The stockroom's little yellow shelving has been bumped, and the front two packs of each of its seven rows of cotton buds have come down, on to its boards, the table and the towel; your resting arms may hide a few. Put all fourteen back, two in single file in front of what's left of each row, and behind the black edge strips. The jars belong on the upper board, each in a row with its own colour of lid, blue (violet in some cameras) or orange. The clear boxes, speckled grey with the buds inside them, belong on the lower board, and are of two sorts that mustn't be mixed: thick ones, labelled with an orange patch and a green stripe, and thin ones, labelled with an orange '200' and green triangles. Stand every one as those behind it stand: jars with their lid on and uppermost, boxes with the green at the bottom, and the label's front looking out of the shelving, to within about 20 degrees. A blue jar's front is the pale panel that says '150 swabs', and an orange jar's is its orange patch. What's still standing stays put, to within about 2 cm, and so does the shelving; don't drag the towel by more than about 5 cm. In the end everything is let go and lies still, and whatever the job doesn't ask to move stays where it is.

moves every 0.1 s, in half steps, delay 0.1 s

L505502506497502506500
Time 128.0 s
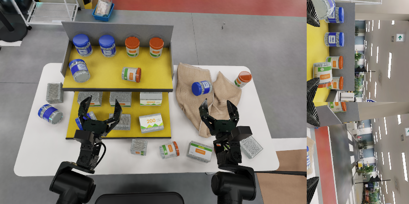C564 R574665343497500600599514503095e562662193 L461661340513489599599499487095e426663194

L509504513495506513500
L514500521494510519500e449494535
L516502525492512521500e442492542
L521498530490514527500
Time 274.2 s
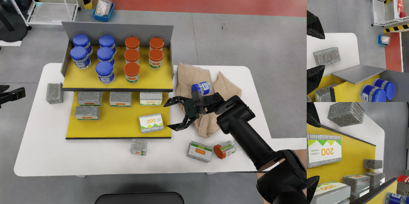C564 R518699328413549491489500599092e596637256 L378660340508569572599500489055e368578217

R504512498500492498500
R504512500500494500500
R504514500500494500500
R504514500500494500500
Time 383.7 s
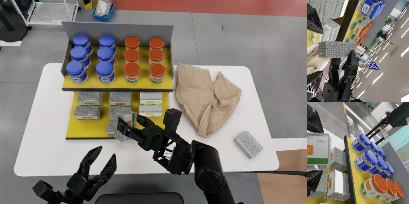C564 R480661314432537564570558541068e574663213 L472664286553499585571446455075e412632156

R502496504
R502496504
R502498502
hold
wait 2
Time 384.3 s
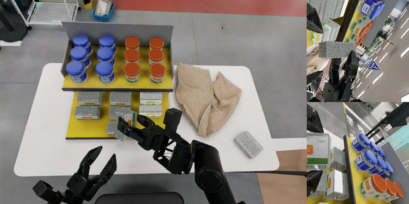C564 R481661315432536564570558541068e574663214 L472664286553499585571446455075e412632156

hold
L507502513
L515506529
L520504540500502502500
L520502540
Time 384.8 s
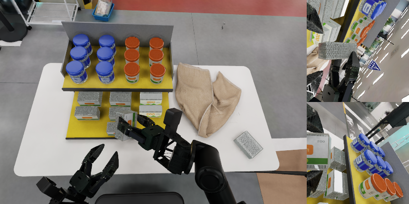C564 R481661315432536564570558541068e575663214 L474666290553500585571446455075e412636158

L513496527
L512498523
L512500523
L512496523
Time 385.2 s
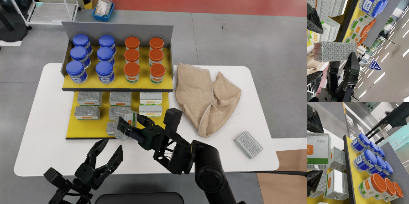C564 R481661315432536564570558541068e575663214 L477666295554500584571447454075e413641162

L510496519
L507498515
L507500515
L505500512
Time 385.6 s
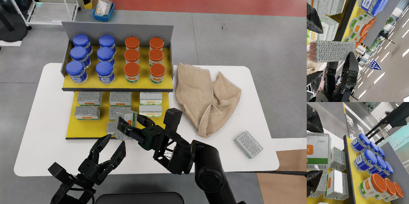C564 R481661315432536564570558541068e575663214 L479666298554500584571447454075e414643165

L505498512
L505498512
L505498510500498500460
L503500506500498500460
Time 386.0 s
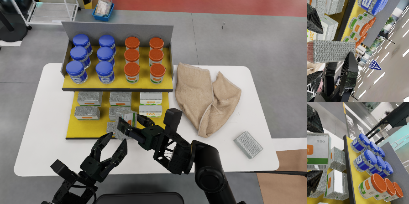C564 R481661315432536564570558541068e575663214 L480665300553500585571447455069e415645166

L500500504500500500460
L498500504502500500460
L500498502502500500460
L500498502500500500460
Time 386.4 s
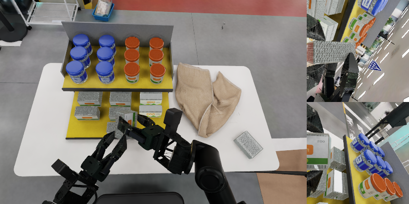C564 R481661315432536564570558541068e575663214 L480666300553499585571447455045e415645166

L500498502500500500460
hold
hold
R498500498498500500514
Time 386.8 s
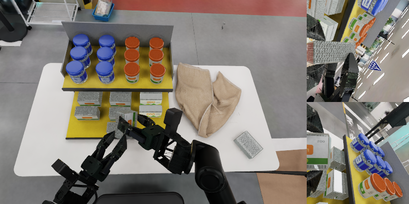C564 R481661315432536564570558541068e575663214 L480666300553500585571447455045e415646166

R498500498498500500514
R498500498500500500513
R502500504500502500506
R504500502
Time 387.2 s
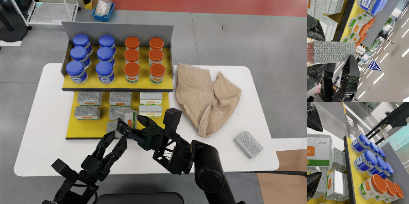C564 R480660314432536564570559541081e574663214 L480665300553499585571447455045e415646167

R504502502
R502500502
R502500502
R515494491
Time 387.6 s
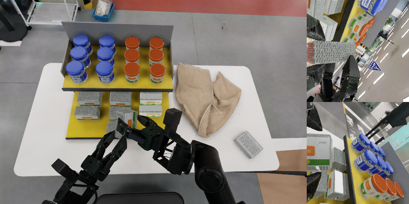C564 R481661314432537564570559540081e575663213 L480665300553499585571447455045e415646167

R526486478
R545484468502500498500
R555482463500502496500e559478468
R568490478499504488500e561476484 L494502503500504504490
